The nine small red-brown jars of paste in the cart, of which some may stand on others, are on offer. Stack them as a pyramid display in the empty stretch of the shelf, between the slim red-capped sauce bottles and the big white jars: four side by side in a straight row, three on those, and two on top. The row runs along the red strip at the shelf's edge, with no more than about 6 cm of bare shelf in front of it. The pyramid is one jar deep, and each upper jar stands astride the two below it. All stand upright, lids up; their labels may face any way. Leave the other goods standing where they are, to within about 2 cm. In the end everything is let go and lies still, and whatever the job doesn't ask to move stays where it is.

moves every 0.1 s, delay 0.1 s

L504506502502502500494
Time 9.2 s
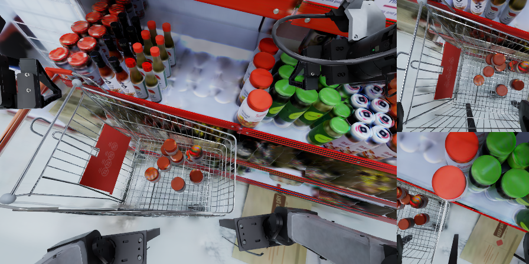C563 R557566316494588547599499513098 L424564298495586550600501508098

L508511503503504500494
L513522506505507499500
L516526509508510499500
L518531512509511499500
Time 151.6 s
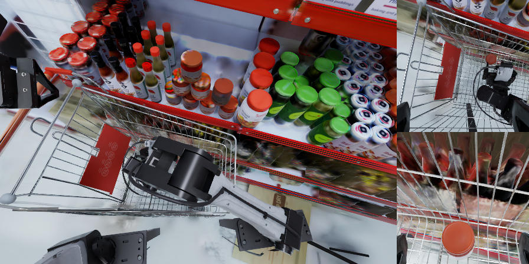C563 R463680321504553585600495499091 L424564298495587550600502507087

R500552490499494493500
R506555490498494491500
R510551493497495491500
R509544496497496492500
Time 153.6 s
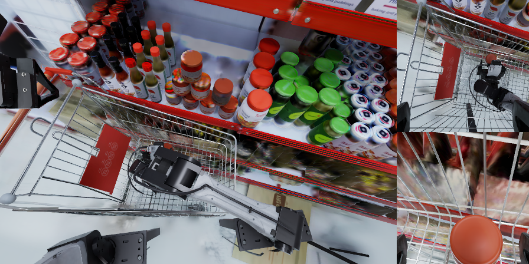C563 R459702327500548588600496502091 L424564298495587550600502507087

R515525488493497492500
R515525488493497492500
R515525488493497492500
R515525488493497492500
R515525488493497492500
R515525488493497492500
R515525488493497492500
R514523489494497492500
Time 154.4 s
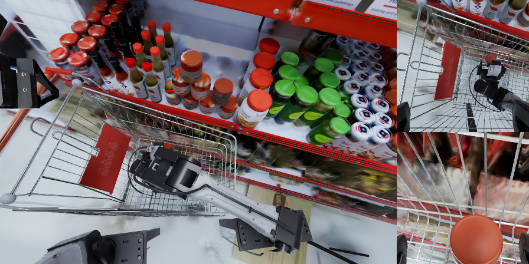C563 R459703327500548588600496502091 L424564298495587550600502507087

R511517491495498494500
R506509494497498496500
R503504496498499498500
R502502497
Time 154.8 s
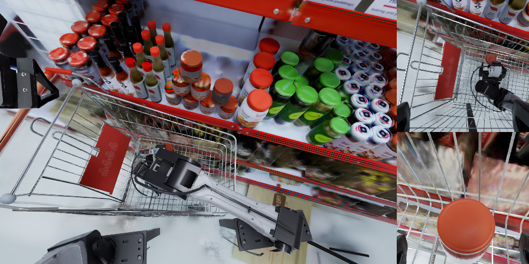C563 R462708324501552586600491504091 L424564298495587550600502507087

R503502497
R503502497
R502502497
R502502497
R502502497
R502502497
R502502497
R500503502500499500500
R498505507501499502500
R498509512
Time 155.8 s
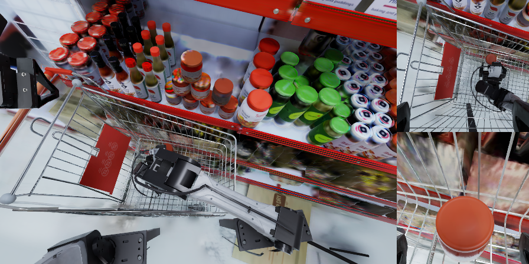C563 R463709324501552585599490504091 L424564298495587550600502507087

R499513517501500503500
R499515519501500503500
R498515519502500503500
R496515517502499502500
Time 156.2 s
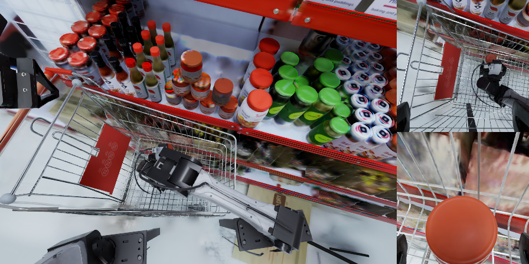C563 R464714328502552585599491504091 L424564298495587550600502507087

R496515515
R496512513
R496508511
R496503508501499501460
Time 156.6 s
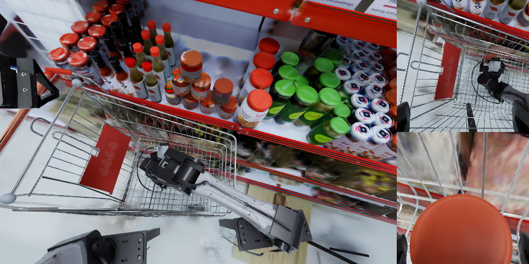C563 R464720332501552585599490504091 L424564298495587550600502507087

R495499506501499502460
R495497504501499502466
R496497504501500502476
R496497504501500502475
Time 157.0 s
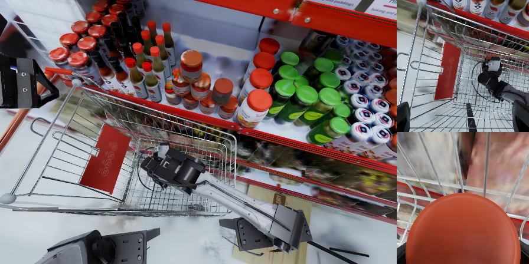C563 R464721332501552585599490505065 L424564298495587550600502507087

R496497504501500502475
R489478507504500505490
R482459510506500507490
R481443506507499508490
R477427505508499509490
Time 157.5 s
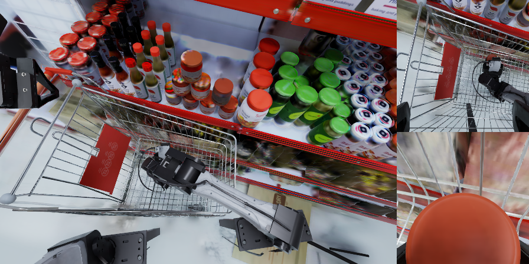C563 R466721331501553585599489506065 L424564298495587550600502507087

R471429511510499512490
R464437517511500514490
R468428511511498514490
R481418501509496512490
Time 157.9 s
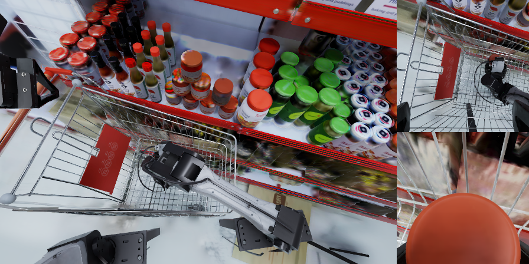C563 R467712330500553585599489507065 L424564298495587550600502507087

R483425501509497510490
R479414503510495514490
R472429509511497515490
R483419501510495513490
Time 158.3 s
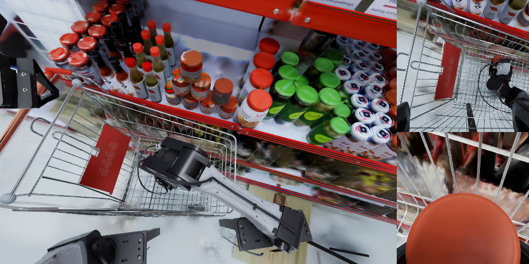C563 R470701327497554584599488511065 L424564298495587550600502507087

R487411502510493514490
R488421502509494512490
R487413507511494514490
R480431512511496515490
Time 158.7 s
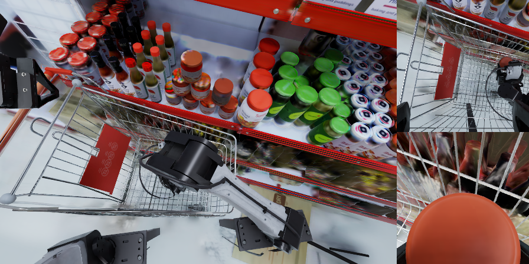C563 R474685323491554584598489518065 L424564298495587550600502507087

R494422508510495513490
R499413509510493513490
R498423510509495512490
R496414513510493514490
